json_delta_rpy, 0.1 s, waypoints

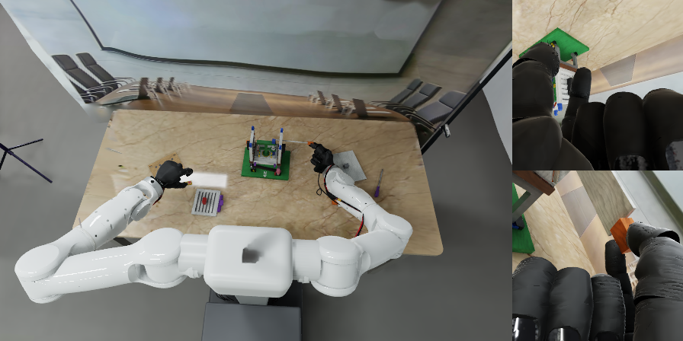R 586 -233 159, 74 44 51, -55 -6 83, 13, tips 13 -133 184, 13 -157 184, -3 -130 114, 11 -124 105, 25 -126 96. L 350 269 240, 8 -45 -89, 97 -17 17, 25, tips -15 140 200, -14 163 188, -25 138 99, -4 131 97, 12 130 94. Camera -166 -34 1308, 47 3 -88, 5 -100 -1

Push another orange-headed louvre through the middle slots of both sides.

{"right": {"position": {"x": 0.4, "y": 13.7, "z": 0.0}, "rotation": {"roll": -0.1, "pitch": -0.2, "yaw": 0.1}, "grip": 0.00, "thumb": {"thumb_x": -0.6, "thumb_y": -0.3, "thumb_z": 0.2}, "index": {"index_x": -0.3, "index_y": -0.7, "index_z": 0.4}, "little": {"little_x": -0.1, "little_y": 0.0, "little_z": -0.1}}, "left": {"position": {"x": 0.3, "y": -0.8, "z": 0.4}, "rotation": {"roll": -0.1, "pitch": 0.0, "yaw": 0.0}, "grip": 0.26, "thumb": {"thumb_x": 1.7, "thumb_y": 0.9, "thumb_z": -0.5}, "index": {"index_x": 0.4, "index_y": -0.7, "index_z": -0.3}}}
